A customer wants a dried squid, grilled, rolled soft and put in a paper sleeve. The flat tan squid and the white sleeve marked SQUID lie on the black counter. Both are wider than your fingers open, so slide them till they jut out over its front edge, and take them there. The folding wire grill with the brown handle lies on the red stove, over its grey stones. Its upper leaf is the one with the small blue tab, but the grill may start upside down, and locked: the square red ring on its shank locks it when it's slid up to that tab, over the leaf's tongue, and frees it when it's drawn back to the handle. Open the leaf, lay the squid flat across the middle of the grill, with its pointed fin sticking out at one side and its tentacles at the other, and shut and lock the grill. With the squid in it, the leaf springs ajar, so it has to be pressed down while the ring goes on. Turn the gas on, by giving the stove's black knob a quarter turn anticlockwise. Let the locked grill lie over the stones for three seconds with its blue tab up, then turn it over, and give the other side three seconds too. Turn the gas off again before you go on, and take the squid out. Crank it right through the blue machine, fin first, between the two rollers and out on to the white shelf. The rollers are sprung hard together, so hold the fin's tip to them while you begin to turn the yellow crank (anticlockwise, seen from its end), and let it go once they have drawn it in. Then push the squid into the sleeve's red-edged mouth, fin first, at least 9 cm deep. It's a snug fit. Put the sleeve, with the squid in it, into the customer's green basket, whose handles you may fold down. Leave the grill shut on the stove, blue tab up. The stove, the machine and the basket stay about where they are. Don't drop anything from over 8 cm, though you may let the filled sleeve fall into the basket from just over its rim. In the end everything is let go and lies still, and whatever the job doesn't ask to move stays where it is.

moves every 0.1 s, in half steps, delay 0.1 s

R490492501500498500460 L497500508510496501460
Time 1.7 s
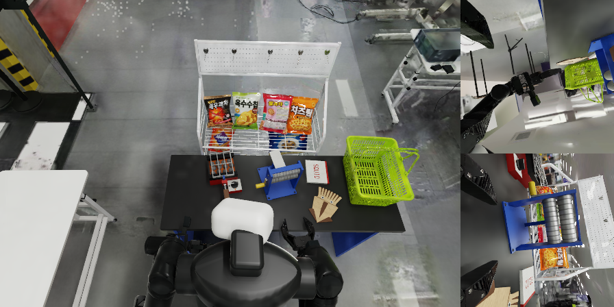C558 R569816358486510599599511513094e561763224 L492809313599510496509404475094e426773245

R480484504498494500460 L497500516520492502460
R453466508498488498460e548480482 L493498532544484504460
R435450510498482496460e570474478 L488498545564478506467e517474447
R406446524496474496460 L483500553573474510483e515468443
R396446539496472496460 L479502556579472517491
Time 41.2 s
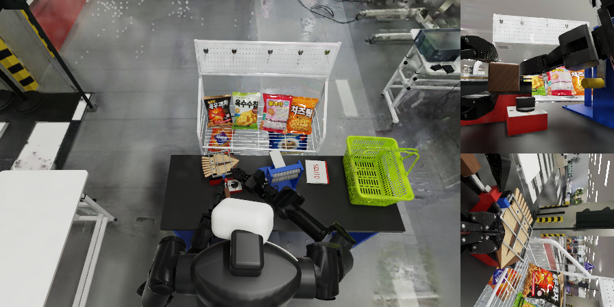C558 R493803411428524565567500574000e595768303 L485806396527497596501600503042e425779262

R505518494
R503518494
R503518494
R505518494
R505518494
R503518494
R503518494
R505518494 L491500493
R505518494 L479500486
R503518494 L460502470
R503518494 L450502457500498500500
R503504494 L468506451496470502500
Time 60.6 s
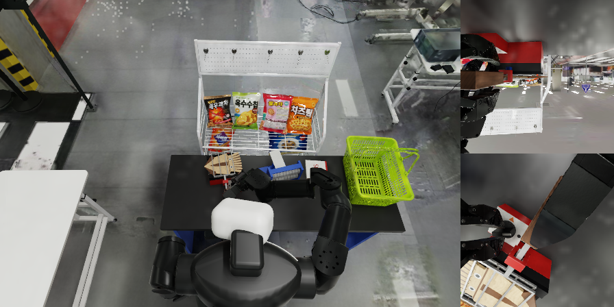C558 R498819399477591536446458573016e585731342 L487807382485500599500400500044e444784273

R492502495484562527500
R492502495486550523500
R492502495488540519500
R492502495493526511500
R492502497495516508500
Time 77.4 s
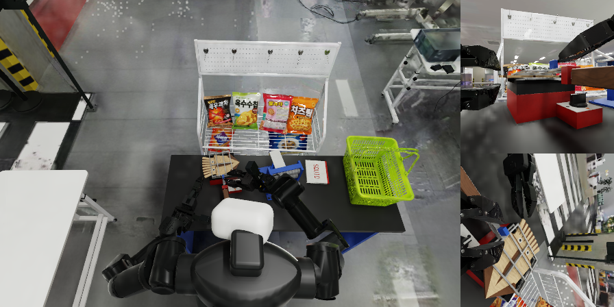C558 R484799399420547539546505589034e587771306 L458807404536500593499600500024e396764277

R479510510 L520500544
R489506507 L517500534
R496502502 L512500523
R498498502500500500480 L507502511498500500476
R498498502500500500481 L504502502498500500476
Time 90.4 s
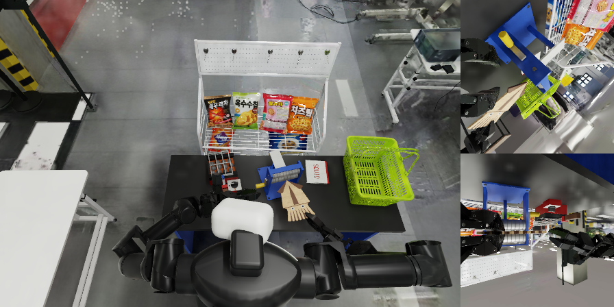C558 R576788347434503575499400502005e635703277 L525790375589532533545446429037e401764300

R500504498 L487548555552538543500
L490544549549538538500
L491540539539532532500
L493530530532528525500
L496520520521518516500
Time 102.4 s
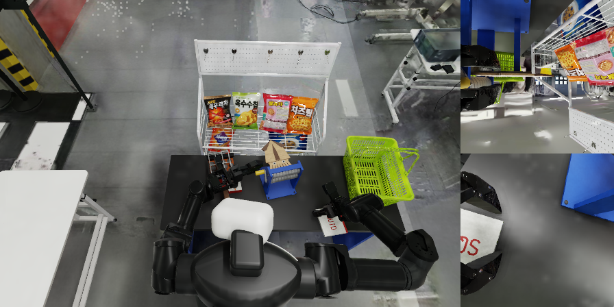C558 R606831367483592534589500545070e634719281 L534789412591504542504400501025e440776312

R502502482 L496502502e469492507
R501500492 L498506496
R500500496
hold
hold
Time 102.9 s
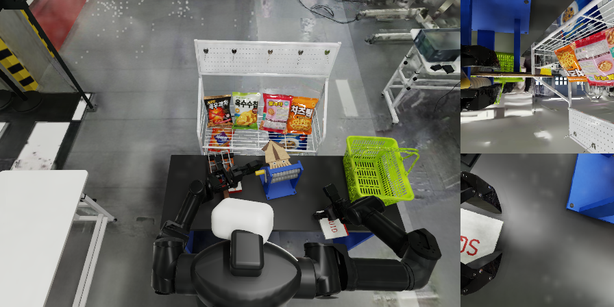C558 R607832365482593533589500546070e634715281 L534790412591504542504400501025e438775314

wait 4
R498490504 L511502507
R495480510 L523504512
R497452516 L539504515
R499430514 L547504518
R492446497513510513463 L539500515e510484529
R497468488518522520463 L522500506e490488517
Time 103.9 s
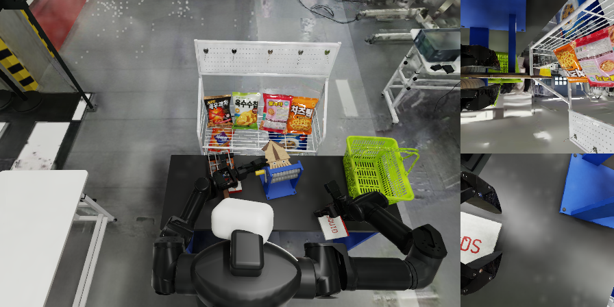C558 R604820368479590539590503543065e635707281 L542790417590503543503400501025e442773318

R509492449516534525469 L514506501
R508494457512526521485 L510508501
R505504448514532527495 L506500501498500500475
R500498472516528523500 L504500498498500500475
R503508444519538532500 L502500498500500500483e483494507
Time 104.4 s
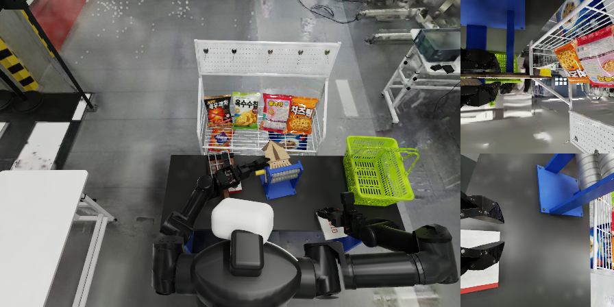C558 R605818358473577557596519519034e634694279 L543790418591504542504400502005e441771321

R498496450534550545500 L502504498500500502495e481492508
R499514442517536534500 L502502496500502502495
R500518436517538534500 L502502496500500500495
R498494450536554545500
R491518417533558555500 L502502498
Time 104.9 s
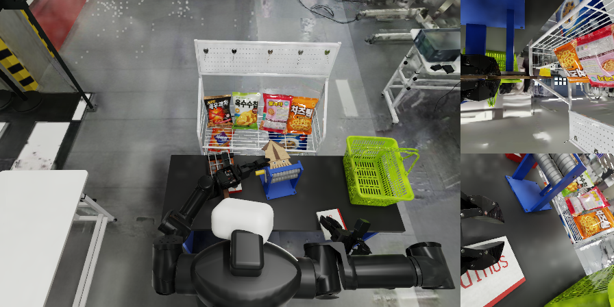C558 R605815349481545587585553491034e634709273 L543790418590504543504400502005e439770322

R493512423533558555500 L499502508e490486517
R492508429535560553500 L496500518e492478527
R487502437537560555500 L491486531
R495496437543566558500e438600400 L491472539
R503512446543568558500e418596378 L489438529
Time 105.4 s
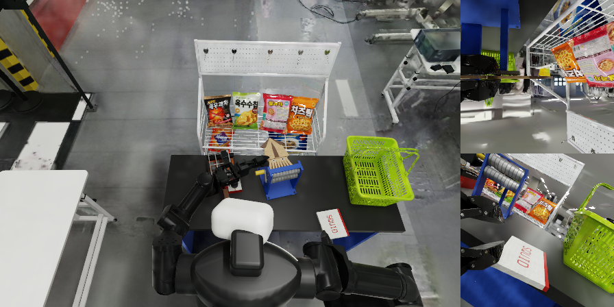C558 R603816332514513598540590483034e625739261 L541788423590505543504400502005e437767326

R516534453540566552500e402588381 L489414513
R522548476529550537500 L486404505
R519556494522538528500 L482412500
R512540503517526518500e431546466 L486424497
R507524507511516511500e443530467 L488434499
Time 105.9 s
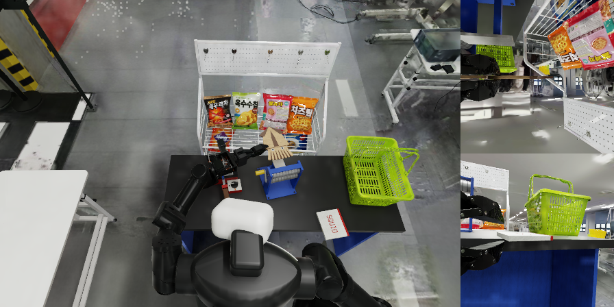C558 R605827327551501586502600498034e607757242 L538766425590505543504400502005e433765327

R510512497504508504500 L492458499
R506502499 L494472499e486490505
Re487502487 L498490500e488492505
Re487502489 L500496498
R504500496
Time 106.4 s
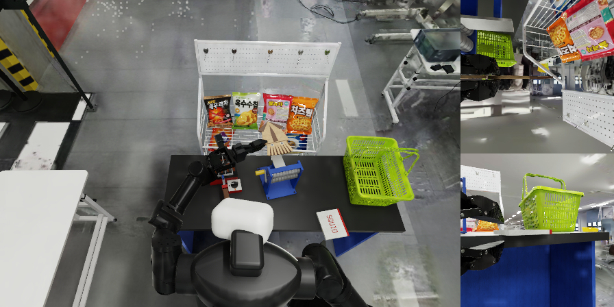C558 R605829327553501585500600499034e601759238 L537760425590504543504400502005e431764328

hold
hold
hold
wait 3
R509500513
R516502525
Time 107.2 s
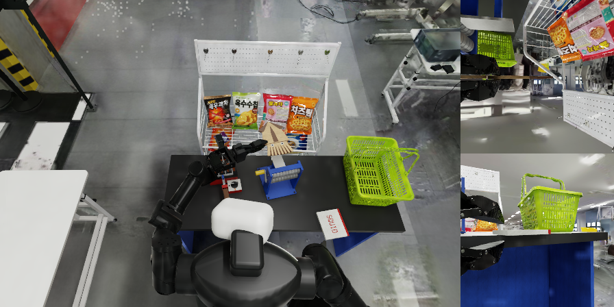C558 R606829327554501584500600499034e600760238 L537760425590504543504400502005e431764328

R524498542
R530498551e495510510
R526496544e490510503
R522496528
R509498513502502500467
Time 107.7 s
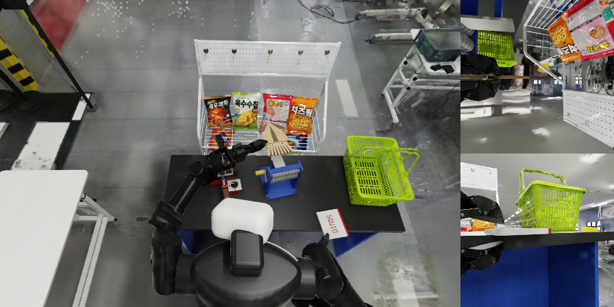C558 R612829336554501584500600499034e600761240 L537760425590504543504400502005e430764328

R503498508502500500467 Le494494505
R500500502500500500475 Le494494505
R500500502500500500489
R500502502500500500489
R500502502500500500489
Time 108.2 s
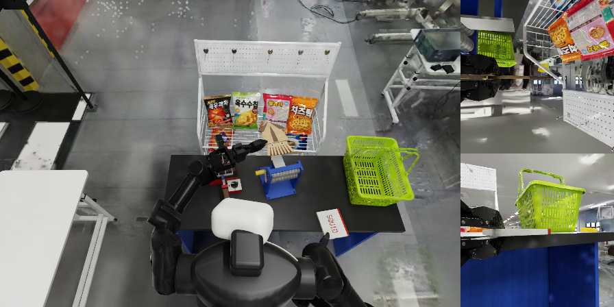C558 R612829337554500584500600500012e600761240 L537760425590504543504400502005e429763328

R500488500 L496496496510500505495
R498476496 L493492491517498510495
R495442494495496490490 L482484480536496519495
R491418493490494481490 L475478470554496529495
R471418508476486452490 L469474461571494540495
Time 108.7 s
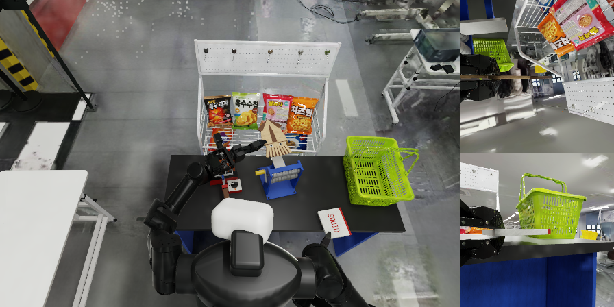C558 R612818336553499585508600496012e604758240 L533756422588505547518405476005e422762325

R456428520462478424490e539500556 L470472453582492547495
R445430529463476416490e507514531 L475482446582494551495
R443432527467476413490 L479492444581494555495
R440424525465476391490e490482457 L483500446579494557495e455492466
R425402528462472364490 L485506446577494559495e461492468
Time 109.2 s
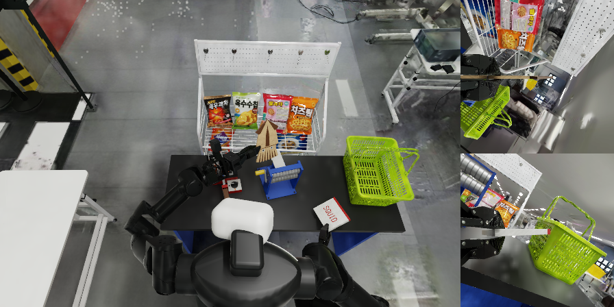C558 R606805343539496592555581480012e609756244 L526751410581507558556467424005e407759318

R414392521458470336490e520422429 L484508448577494559495
R408388514456470309490e544388432 L486508449579494559495
R413384508461472284490e567356446 L490512449577492561495
R421378507466472264490e588322463 L492510449575492563495
R431366510477472255490e596296480 L497510448575494565495
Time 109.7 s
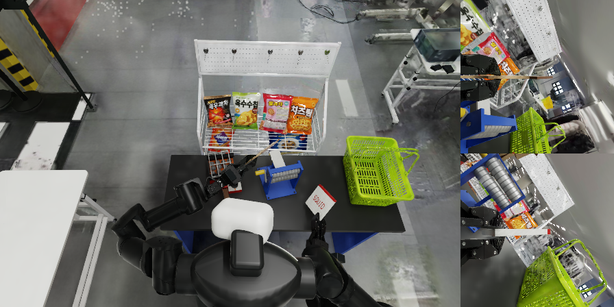C558 R591793351516497599592536486012e613745238 L522754398572505569554557439005e398754314

R440350517489468254490e586284485 L499512448575494565495e492488501
R443340527504466271490e558304481 L502516452565494560495e503500506
R441338537512464290490e530334477 L506520454555492557495
R446348541520468317490e514372481 L509514461544494546495
R458360541526472346490e507404489 L515510463535498535495
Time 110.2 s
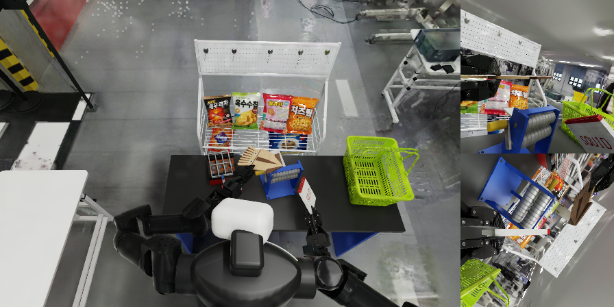C558 R578775354487500599559419508012e622720235 L521757388565501576512599488005e398751317

R471388534524480390490e503436494 L508510477524498524495
R476432520513486439490 L507508485513500515495
R483472509505492468490 L503502494505500506495
R489480507506496482490 L504498498
R494490503503498492490
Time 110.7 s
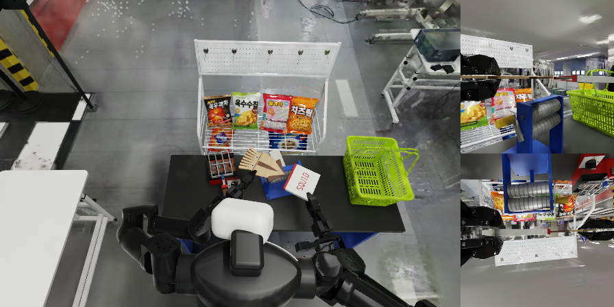C558 R573759359476500597501400500012e623708234 L522759385564501577499600500005e400751320

R494496501
R496498500
R496498500
R496498500
R496498500
R496498500
R496498500
R496498500
R496498500
R496498500
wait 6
L504500500
L510500501502502500495
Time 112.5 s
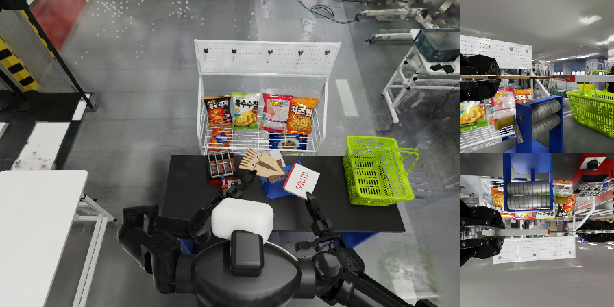C558 R573758359475500597500400500012e623708234 L522758385564500577500600500005e401751320

L512502503502504498495
L508502503
L506500501
L508502497
L511504493
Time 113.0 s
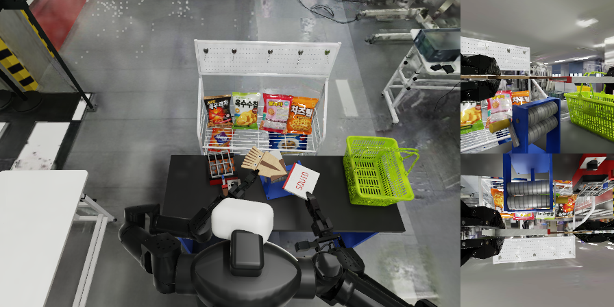C558 R573758359475500597500400500012e623708234 L525758385566498575501600502005e402752321

Re493506489 L509504493
Re491506487 L511504493
L513504493
L511504493
R494498501 L513504489
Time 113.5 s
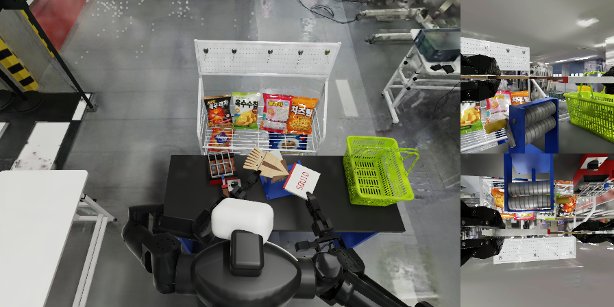C558 R573758359476500597500400500012e623709233 L527758384565498576501600502005e405753322

R488498505 L515504487
R500500500 L500500500500500500495
R500500500500500500490 L500500500
hold
hold
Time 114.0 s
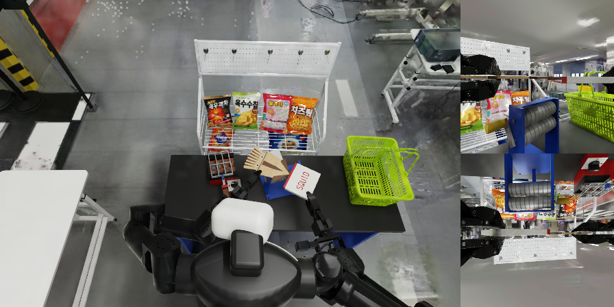C558 R573759360476500597500400500012e623710233 L527758384564498577500600502005e405753323

hold
hold
L496502502
L494504503
L494506503
L496510502
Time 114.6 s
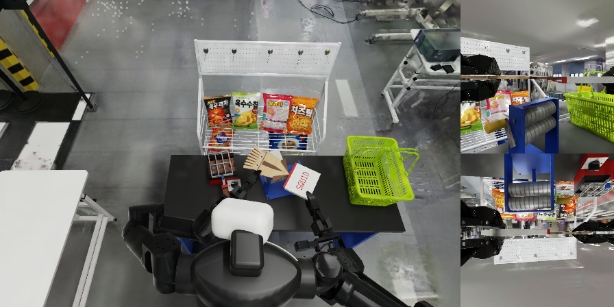C558 R573759360476500597500400500012e623710233 L527758384565498576501600502005e404753322

L496508502
L496504502
L498502502
L498502502
L498502502
L498502502
L498502502
L498502502
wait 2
L502502498
L508502495
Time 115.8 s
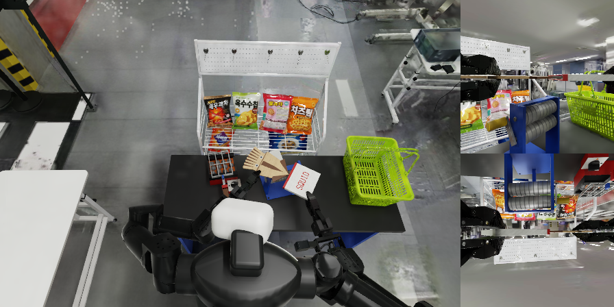C558 R573759360476500597500400500012e623710233 L526759385564498577500600502005e405753322

L513500493
L513500493
R496500502 L510500497
R492500505 L512500497498502500495
R487500507 L514500497498504500495
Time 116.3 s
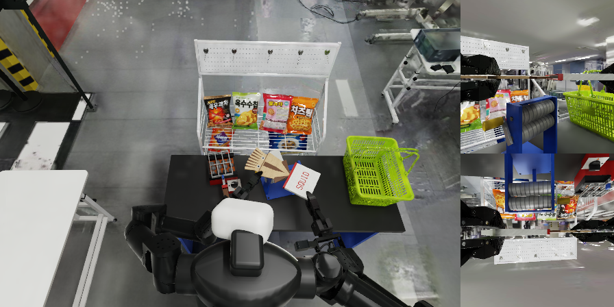C558 R573759360476501597499400501012e623711233 L529760384565499576500600501005e407754323

R485498507e498518500 L514498499498506498495
R490498503e495516494 L508498501
R492496503 L504496500
R490498505 L508498497
R488498505 L513498493
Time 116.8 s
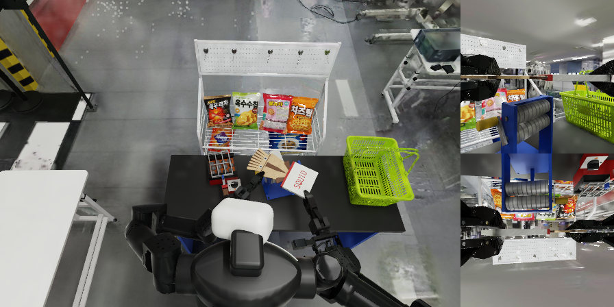C558 R570759362477501597499400500012e623714235 L531760383566499575501600500005e408755324

R486498505 L515500491
R483498507 L517500489
R481498506 L517498489
R488498503e494516495 L511498493
R488498503e493516491 L511498493
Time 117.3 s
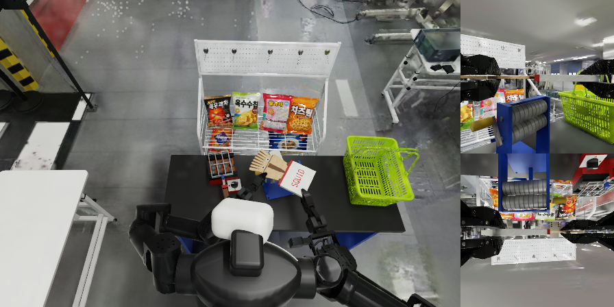C558 R567759363476501597499400501012e625716238 L534760382566499575501600500005e411756325

R492498505 L513500491
R488498505 L515500489
R486498505 L515500489
R483496507 L515498491
R483496507 L515498491
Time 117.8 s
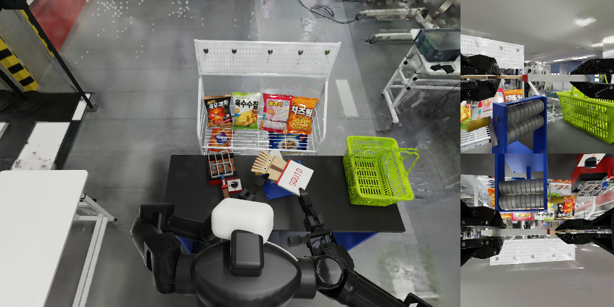C558 R566759365477501597499400501012e625720238 L536760381566499575501600500005e413757326

R488496503e494514495 L511498493
R490498503e493516493 L511500493
R492498505 L513500493
R488498505 L517500489
R488498503 L515498489
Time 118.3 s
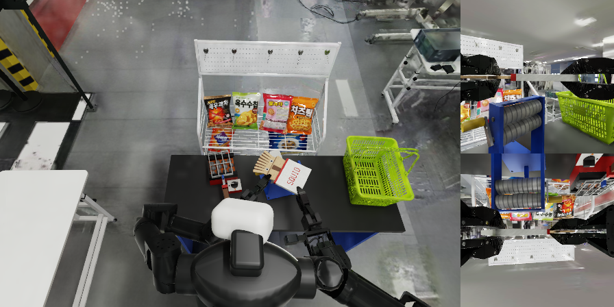C558 R563759366477501597499400501012e625723239 L538760379566499575501600500005e415758326

R492496501 L508498495
R496496502 L504498498
R496498500
R496496500e497504494 L502498498
R496498500 L502498498
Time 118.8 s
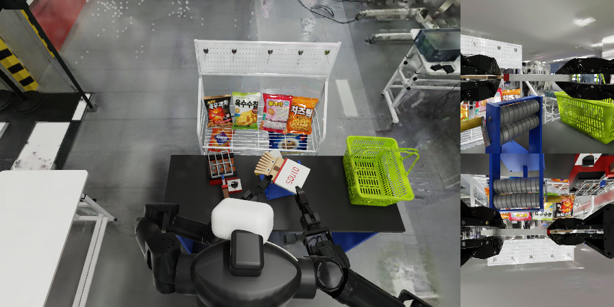C558 R563759366476501597499400501012e625724240 L539760379566499575501600500005e416758327

hold
hold
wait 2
L502500498500500500519
L500500500500500500519
L500500500500500500516
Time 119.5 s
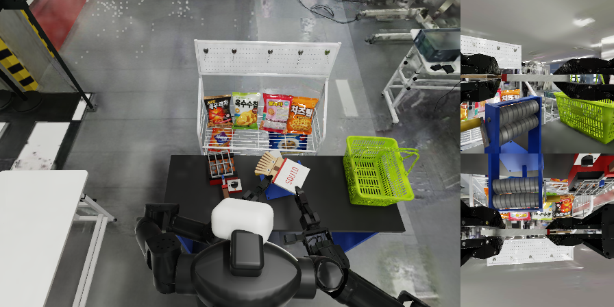C558 R562759366476500597500400500012e624724240 L539759379567499574501600500016e416758327

L500502500500500502508
L498500502
hold
hold
L498502502
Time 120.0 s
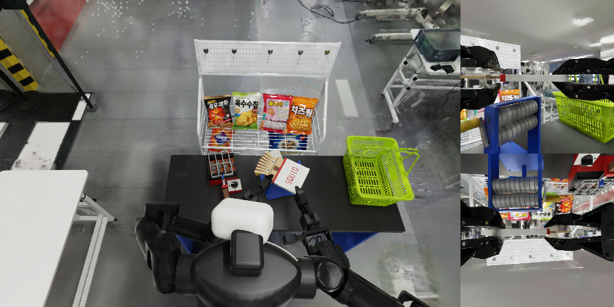C558 R562759366476500597500400500012e624724239 L540759378567499574501600500023e415757326

L489502491
L479502482
R512496495498502500490 L452506480
R525492492494502497490 L427506482
R554488483488506495490 L422506493
R577480475484508495490e446428407 L430506502
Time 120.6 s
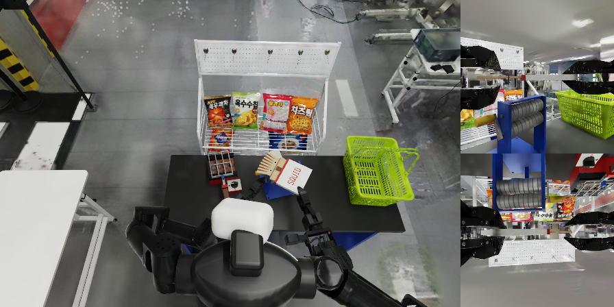C558 R567758364478505597499400505012e620717232 L527759374567499574501600501023e405754321

R599474467479510492490e421416395 L447502505
R616468464479512488490 L465502505
R622466464477512486490 L486502501
R622468464475514488490 L494502503
R624466465477516488490e435458462
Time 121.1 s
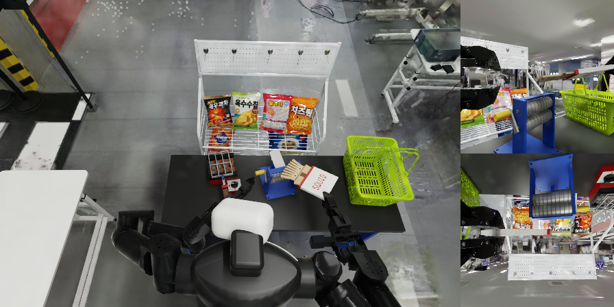C558 R594751355489527596496404527012e603699214 L520759375567499574500600500023e396750316

R624468465477518488490e448472473 Le499508490
R627466469477524490490 Le499508490
R625468473475528492490 L496504502
R625472475475536492490 L496504502
R628474479475542492490 L496504502
